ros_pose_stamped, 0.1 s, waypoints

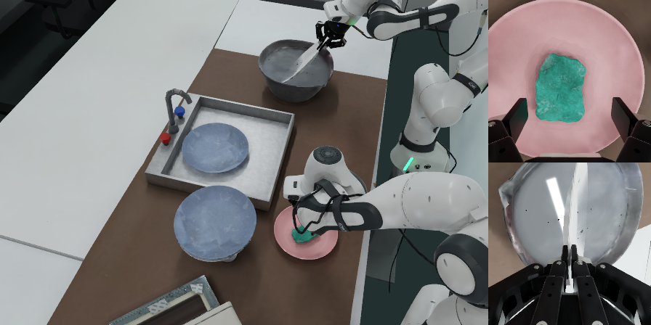R 419 -563 239, 40 -10 -91, 89 -16 42, 6. L 322 94 62, 6 -3 -100, 80 -60 6, 82. Camera 301 799 1192, 19 -60 -77, -96 -29 0
right_pose: {position: {x: 0.4190, y: -0.5634, z: 0.2385}, orientation: {x: 0.752, y: 0.624, z: 0.127, w: 0.171}}
right_gripper: {position: 0.0060}
left_pose: {position: {x: 0.3217, y: 0.0943, z: 0.0624}, orientation: {x: 0.894, y: 0.447, z: 0.020, w: 0.024}}
left_gripper: {position: 0.0822}

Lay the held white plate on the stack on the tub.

right_pose: {position: {x: 0.4326, y: -0.5693, z: 0.2043}, orientation: {x: 0.760, y: 0.616, z: 0.117, w: 0.173}}
right_gripper: {position: 0.0000}
left_pose: {position: {x: 0.3284, y: 0.0777, z: 0.0900}, orientation: {x: 0.881, y: 0.469, z: 0.016, w: 0.062}}
left_gripper: {position: 0.0820}
